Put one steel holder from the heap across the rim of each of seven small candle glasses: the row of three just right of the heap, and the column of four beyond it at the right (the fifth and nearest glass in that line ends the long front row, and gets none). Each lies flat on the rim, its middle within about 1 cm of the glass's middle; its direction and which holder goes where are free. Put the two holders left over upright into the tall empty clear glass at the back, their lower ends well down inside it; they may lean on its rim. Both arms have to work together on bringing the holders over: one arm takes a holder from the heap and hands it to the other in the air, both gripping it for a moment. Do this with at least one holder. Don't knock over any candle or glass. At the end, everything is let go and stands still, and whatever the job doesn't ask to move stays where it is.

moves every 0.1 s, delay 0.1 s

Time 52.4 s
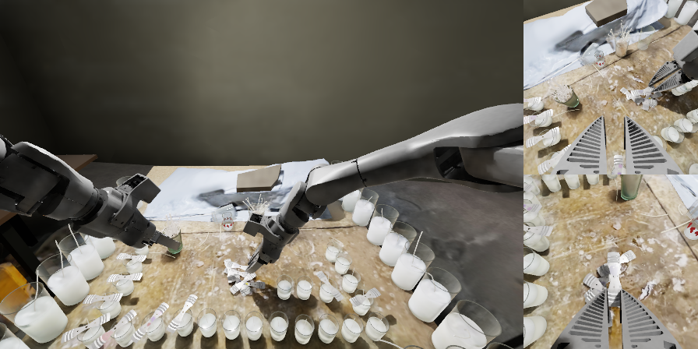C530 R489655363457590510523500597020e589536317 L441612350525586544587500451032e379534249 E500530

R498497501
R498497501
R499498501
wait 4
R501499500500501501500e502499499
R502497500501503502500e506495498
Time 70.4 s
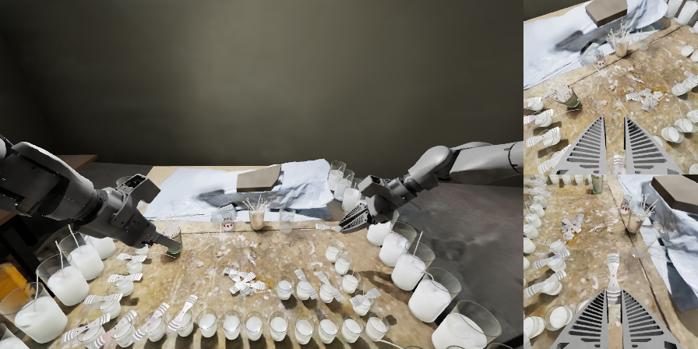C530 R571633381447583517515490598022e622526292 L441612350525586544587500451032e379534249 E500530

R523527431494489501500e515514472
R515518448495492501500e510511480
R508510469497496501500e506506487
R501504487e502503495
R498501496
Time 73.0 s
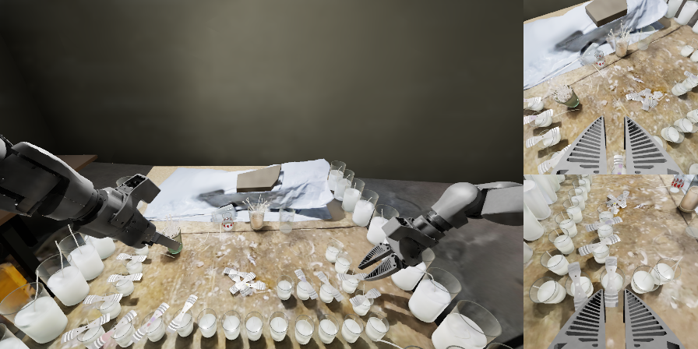C530 R580649355446584501499498600032e627534283 L441612350525586544587500451032e379534249 E500530

R502486499
R502486499
R502492499
R502498499
R502501498
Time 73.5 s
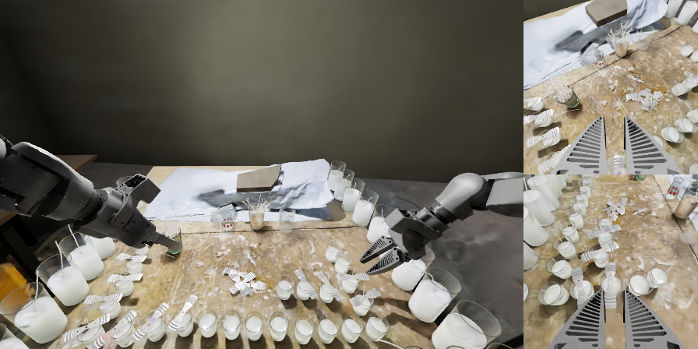C530 R580643355445584502499497600032e628531282 L441612350525586544587500451032e379534249 E500530

R502501498
R502501498
R501502498
hold
hold
hold
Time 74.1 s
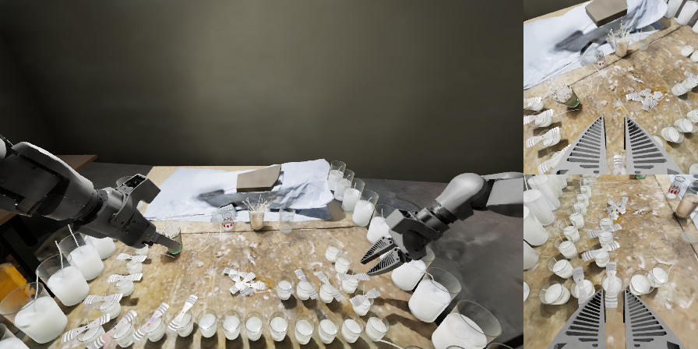C530 R581643355446584501499498600032e627531284 L441612350525586544587500451032e379534249 E500530

R499500501e500500501
R495501506500498498500e496498508
R487501513500494496500e490496520
R478501520501491494500e483496530
R468503523501489492500e476496537
R456505525501486492500e468498543
R443507524501484492500e460501547
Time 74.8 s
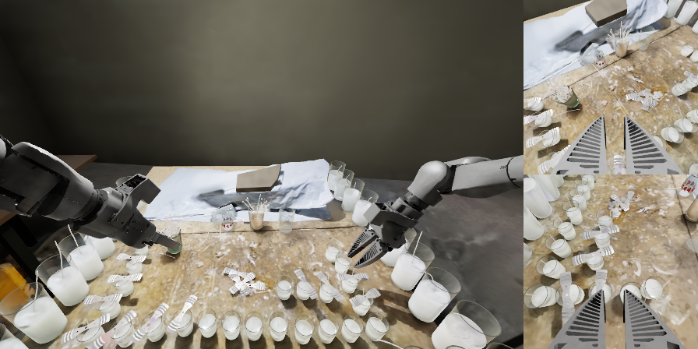C530 R569644364456590495483497599032e617530296 L441612351525586544587500451032e379534249 E500530

R430510519500483493500e452504546
R418511512500482494500e445507543
R406513503500482495500e441510538
R399514492500482497500e438513531
R398514481500483498500e437515524
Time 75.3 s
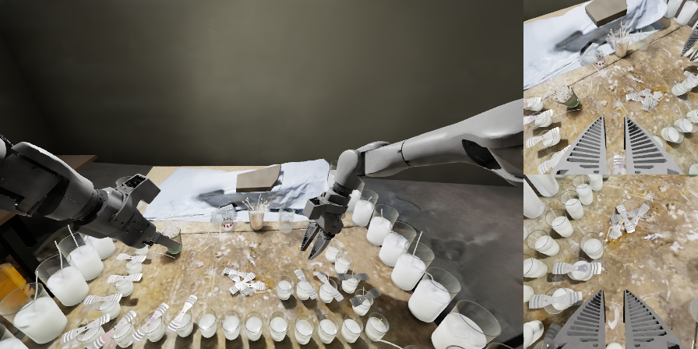C530 R534648370468594486457499590032e595532314 L441612351525586544587500451032e379534249 E500530

R399513471499484499500e438516517
R406512465499485500500e441516511
R416510462499487501500e448515505
R430507463499489502500e457513501
R448506470499492501500e467511499
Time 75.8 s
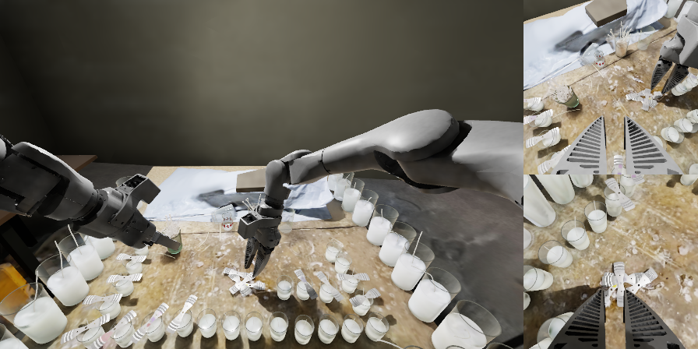C530 R486654353474594478434500576032e567538321 L441612351525586544587500451032e378534249 E500530

R468503481499495501500e479507499
R486501491e490504499
R494500496
R496500496
R496500496
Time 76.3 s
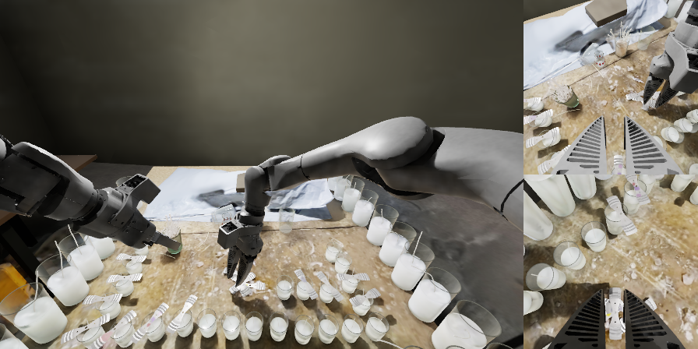C530 R479654350474594476431500573032e560540321 L441612351525586544587500451032e378534249 E500530

R496500496
R497500497
R498500499
R498500499
hold
hold
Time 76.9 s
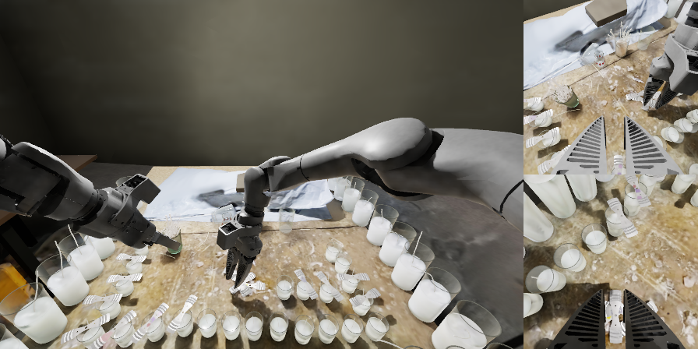C530 R479655349474593476431500573032e560541320 L441612351525586544587500451032e378534249 E500530

hold
R499505500
R498511501
R498515501
R500517500
R501517500
R502515500
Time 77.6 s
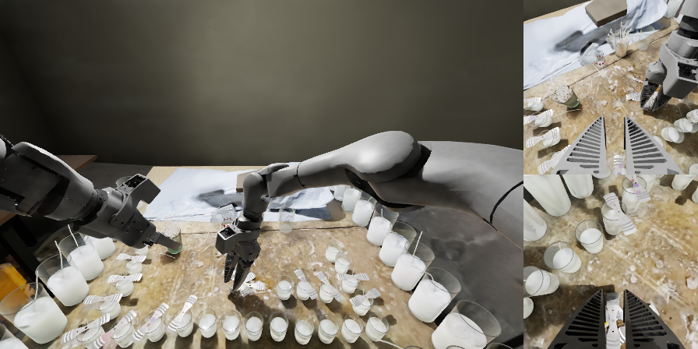C530 R476660349473593476432499573032e557546319 L441612351525586544587500451032e378534249 E500530

R503511500
R504509500
R504507501
R504506501
R504505501e501498501
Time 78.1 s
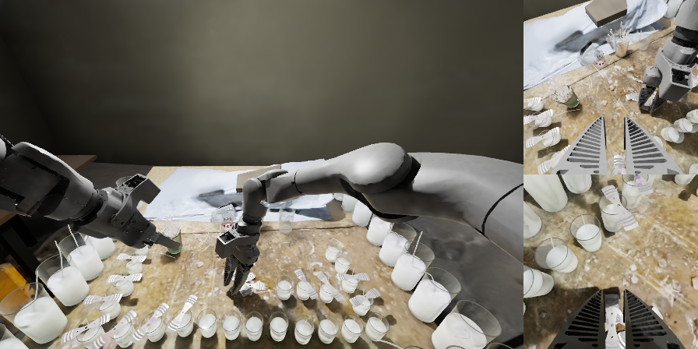C530 R476663349473593475432499573032e556550318 L441612351525586544587500451032e378534249 E500530

R505505501e501497501
R501501503
R501500503
R501501503
R502501503
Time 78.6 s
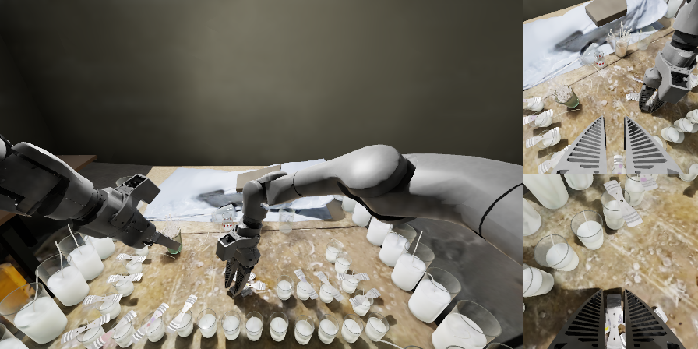C530 R477665348473593475431500573032e555550318 L441612351525586544587500451032e378534249 E500530

R502501502501501499495
R503501501501500499495
R504500503501500499495
R503500503501501500495
R502501502501500500495
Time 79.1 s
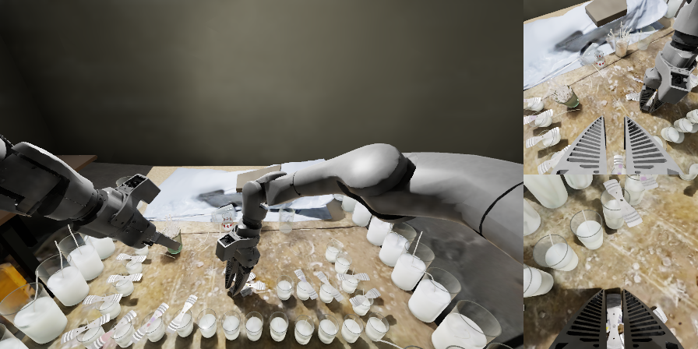C530 R477665349473593476431499573024e555549318 L441612351525586544587500451032e378534249 E500530

R501501501500500499495e501504499
R500500500500500500495
R499501498500500500495
R500501500500500500495
R501497501500500500509
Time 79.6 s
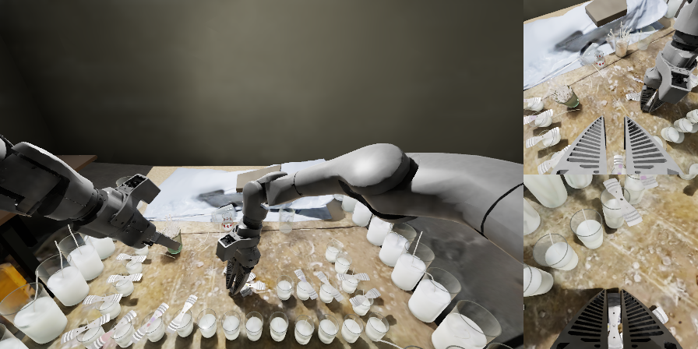C530 R477665349474594476432499573021e556549318 L441612351525586544587500451032e378534249 E500530

R500494500
R499489500
R499484501
R498482501
R497482501
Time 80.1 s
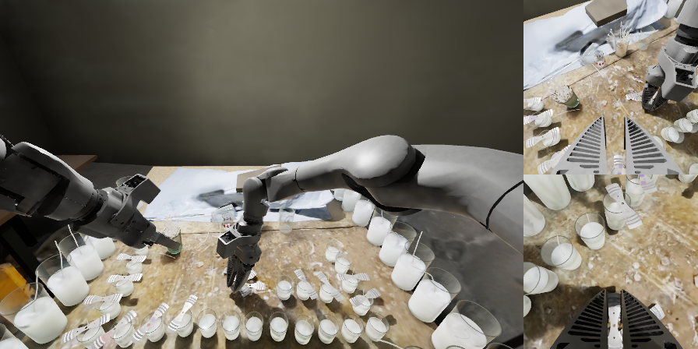C530 R478661349474594476431500573022e557545319 L441612351525586544587500451032e378534249 E500530

R497485501
R497485501
R498484500
R498482500
R497482501
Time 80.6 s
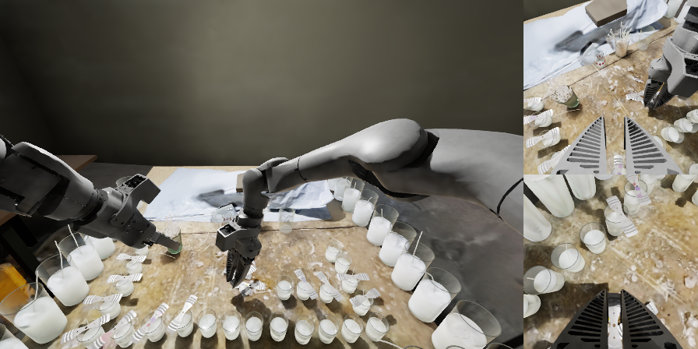C530 R478654349474594476431500573022e559540321 L441612351525586544587500451032e378534249 E500530

R497485501
R497491500
R497495500
R497497500
R497497499
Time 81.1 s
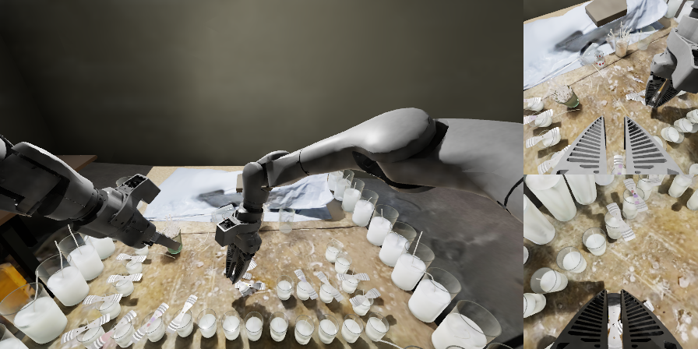C530 R478651349475594476431500573022e560537321 L441612351525586544587500451032e378534249 E500530

R497497499
R497497500
R498498500
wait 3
R517500512501502499500e509497501
R562497539502509497500e531490501
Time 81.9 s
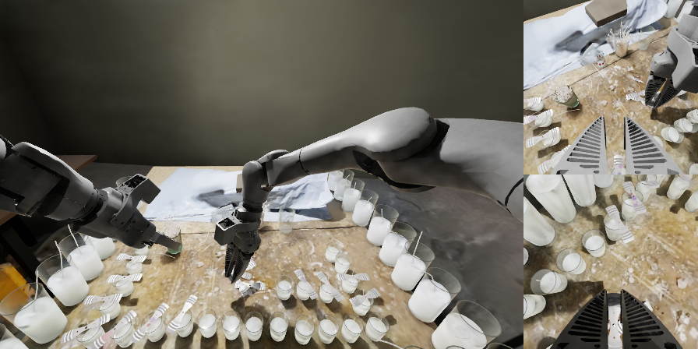C530 R478650350474594477432499573022e562536321 L441612351525586544587500451032e378534249 E500530

R617493564503516496500e557482498
R652485569503521496500e573477490
R596486542502513498500e545486492
R591484528502513500500e543487487
R607485519502515500500e551486480
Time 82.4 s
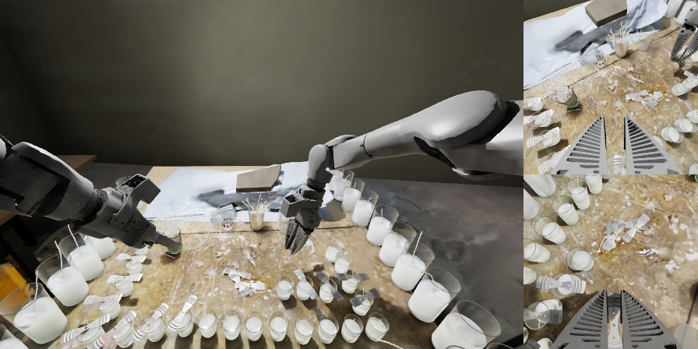C530 R529647374475596486452500588022e584530319 L441612351525586544587500451032e379534249 E500530

R591486515502513500500e542489482
R537492505501505501500e517495492
R508498501
hold
hold
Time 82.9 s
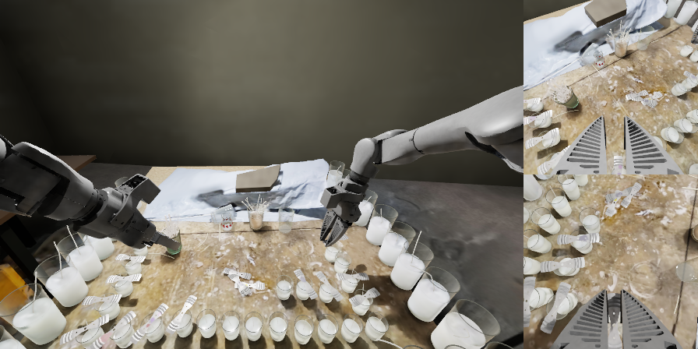C530 R556643379473596491464499593022e597526313 L441612351525586544587500451032e379534249 E500530

hold
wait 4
R500506501
R499512502
R498516501
R496515501
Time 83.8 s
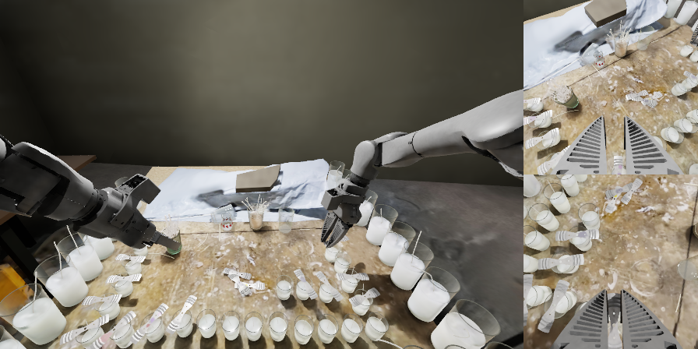C530 R557646379473596491464499593022e597528314 L441612351525586544587500451032e379534249 E500530

R496514501
R496513500500499500500
R496509500
R497507500
R498507500
